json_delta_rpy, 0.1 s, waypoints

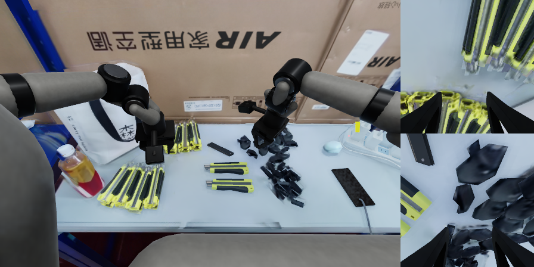R 495 -145 77, 5 7 -100, 73 -68 -1, 46. L 442 176 89, 0 -1 -100, -15 99 0, 46. Base. Camera 66 60 550, 70 -1 -72, 0 -100 1

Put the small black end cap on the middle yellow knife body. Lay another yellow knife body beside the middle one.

{"right": {"position": {"x": -2.0, "y": 10.0, "z": -10.0}, "rotation": {"roll": -1.9, "pitch": 2.7, "yaw": 3.4}}, "left": {"position": {"x": 0.0, "y": 6.0, "z": -2.0}, "rotation": {"roll": 0.1, "pitch": -0.2, "yaw": -4.8}, "grip": 0.52}, "base": {"forward": -0.5, "left": -0.3, "turn_left": 0.0}}
